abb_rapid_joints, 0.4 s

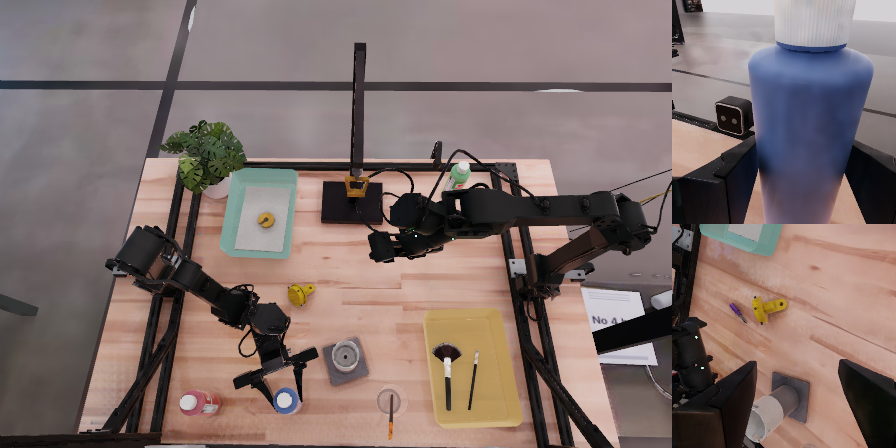R joints -2 85 77 -47 -1 69, 8 -74 232, 0 58 -82, 33 -77 -54, 49. L joints -21 112 35 57 45 13, -270 122 99, -90 -36 -24, -37 93 0, 48. Camera -296 12 1025, 43 2 -90, 1 -100 -1
T_ROB_R: MoveAbsJ [-1.5,84.9,76.6,-46.6,-1.3,69.5], vmax, fine, tool0;
T_ROB_R: g_MoveTo 49.4;
T_ROB_L: MoveAbsJ [-21.1,112.4,35.3,56.9,45.0,13.2], vmax, fine, tool0;
T_ROB_L: g_MoveTo 48.2;

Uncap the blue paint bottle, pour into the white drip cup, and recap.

T_ROB_R: g_MoveTo 50.5;
T_ROB_L: MoveAbsJ [-20.9,107.8,35.9,52.2,45.3,13.3], vmax, fine, tool0;
T_ROB_L: g_MoveTo 35.7;
